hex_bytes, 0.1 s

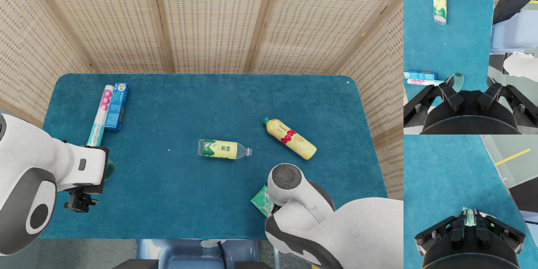R 290 865 69, 25 96 -10, -44 2 -90, 17. L -268 580 92, 1 100 -1, 0 -1 -100, 85. Camera 890, 0 93 36, 100 0 0

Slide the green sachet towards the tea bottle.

7D38097F4800800800CD4800800800800800800003
